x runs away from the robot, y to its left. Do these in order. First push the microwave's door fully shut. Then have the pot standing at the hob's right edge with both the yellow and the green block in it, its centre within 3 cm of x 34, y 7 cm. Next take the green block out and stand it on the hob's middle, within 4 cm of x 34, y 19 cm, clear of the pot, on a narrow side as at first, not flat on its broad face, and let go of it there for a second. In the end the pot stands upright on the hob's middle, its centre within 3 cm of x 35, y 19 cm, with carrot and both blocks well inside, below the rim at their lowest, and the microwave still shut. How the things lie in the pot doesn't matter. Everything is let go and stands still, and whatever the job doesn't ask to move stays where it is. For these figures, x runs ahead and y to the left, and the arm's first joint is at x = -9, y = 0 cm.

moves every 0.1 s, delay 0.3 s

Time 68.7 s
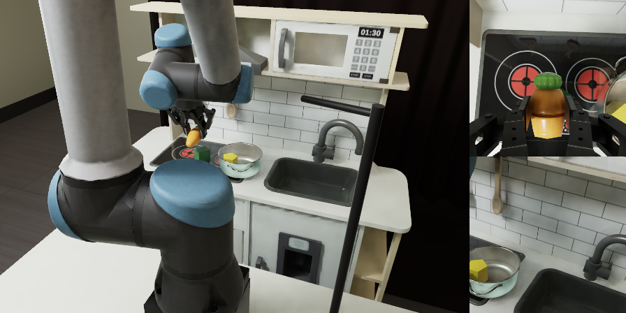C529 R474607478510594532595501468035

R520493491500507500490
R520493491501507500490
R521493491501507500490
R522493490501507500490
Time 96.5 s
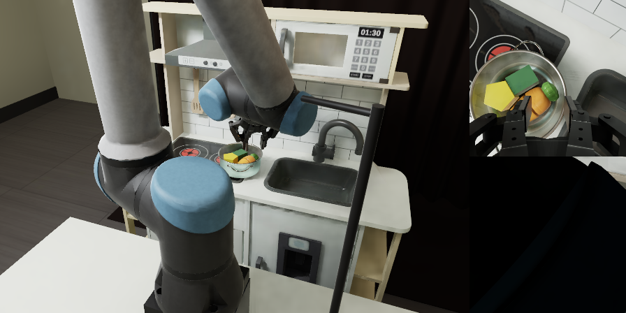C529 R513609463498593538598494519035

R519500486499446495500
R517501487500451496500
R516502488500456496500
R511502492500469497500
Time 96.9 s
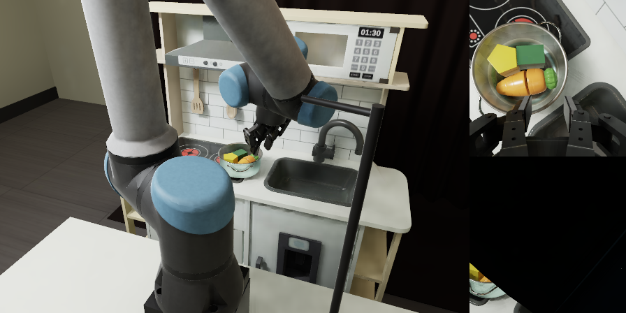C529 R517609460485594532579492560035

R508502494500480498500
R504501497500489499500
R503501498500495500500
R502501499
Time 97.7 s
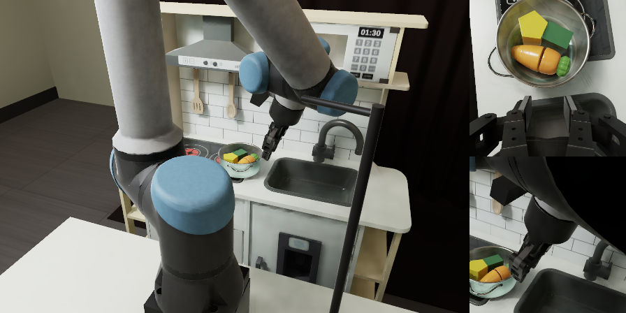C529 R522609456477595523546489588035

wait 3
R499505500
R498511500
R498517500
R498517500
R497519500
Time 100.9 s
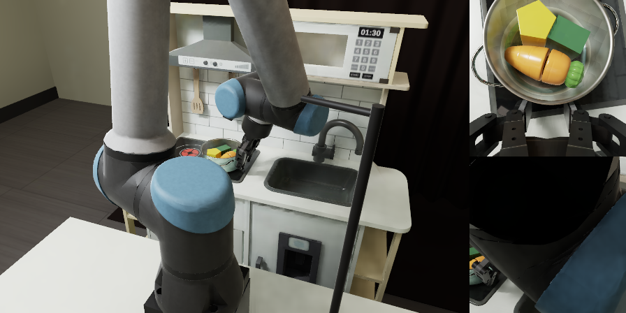C529 R505622465477594523546490588035

R482500509
R480500510
R479500511
R483500509
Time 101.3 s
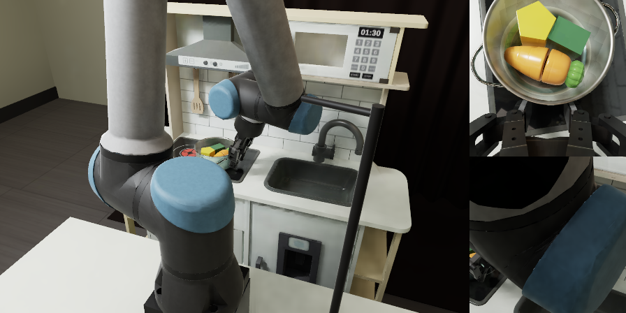C529 R501622467477594523546490588035

R483500509
R483500509
R484500509
R492498504
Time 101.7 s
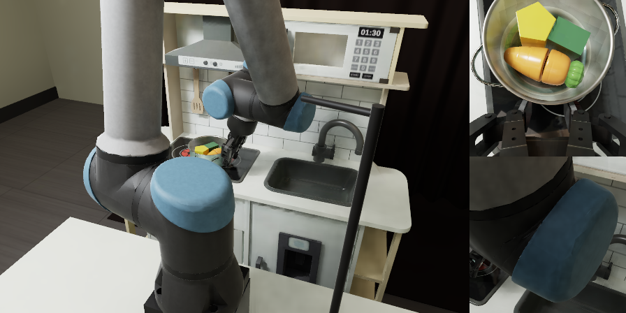C529 R496622469477594523546490588035

R501495499
R507493496
R513484490500500500511
R517476485500500500511
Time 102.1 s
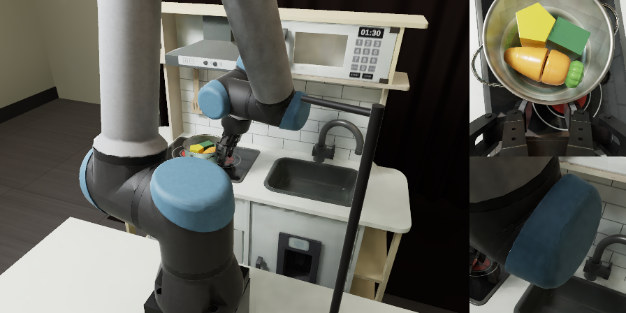C529 R493622471477594523546490588035

R517467482500500500526
R515462481500500500526
R512462482500500499526
R509465484500500499524
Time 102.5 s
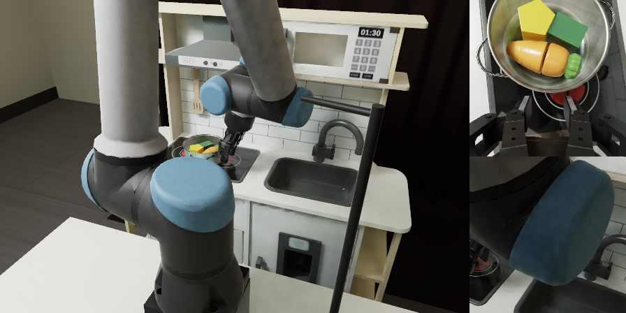C529 R495619469477594523546490588039

R506474489501500499513
R504483493501499499509
R502490496
R501494498
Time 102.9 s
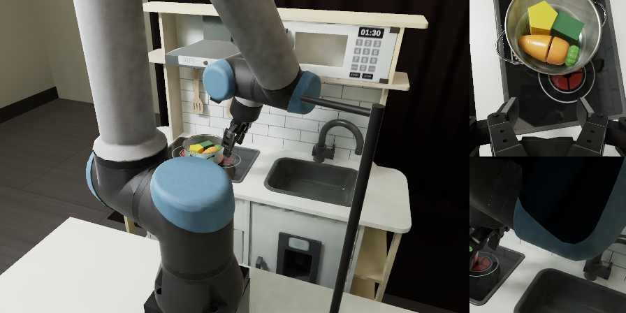C529 R498611465477595523547490588064

R500496499
R500498500
hold
hold
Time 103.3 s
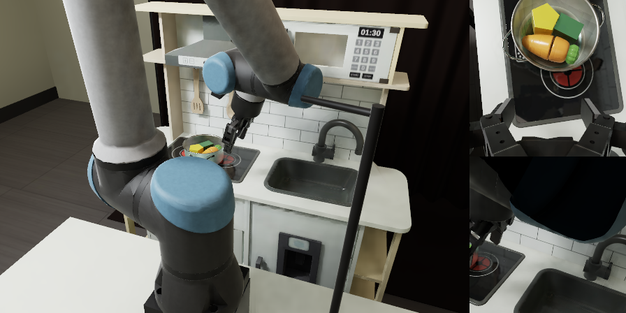C529 R499608464477595523546490588070

hold
hold
hold
hold
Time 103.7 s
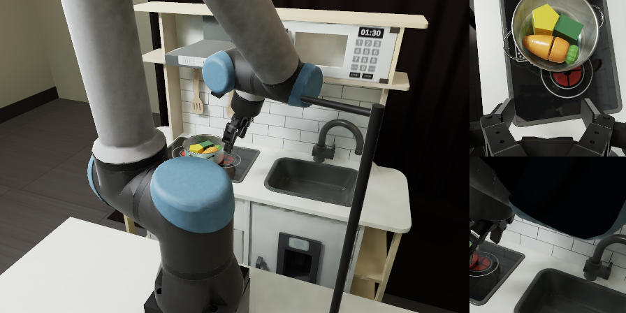C529 R499607464477594523546489588070

hold
hold
hold
hold
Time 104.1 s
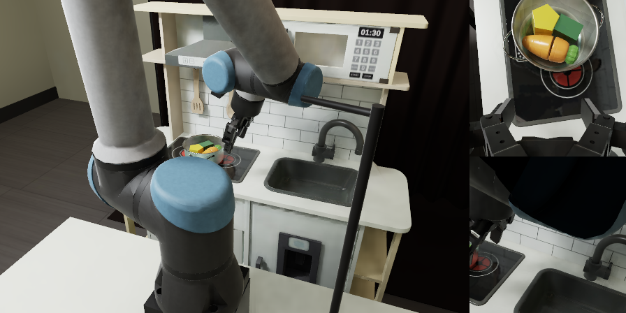C529 R499607464477594523546489588070

hold
hold
hold
hold
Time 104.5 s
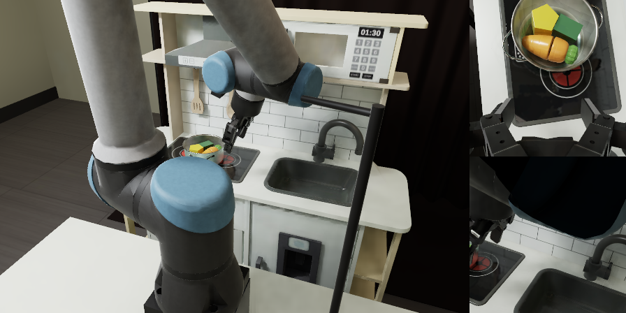C529 R499607464477594524546489588070

hold
hold
hold
hold
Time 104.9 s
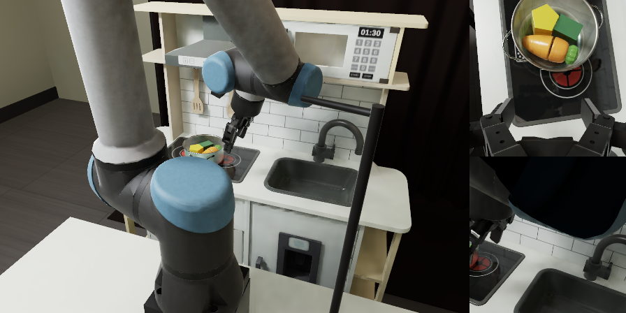C529 R499607464477594524546489588070

done
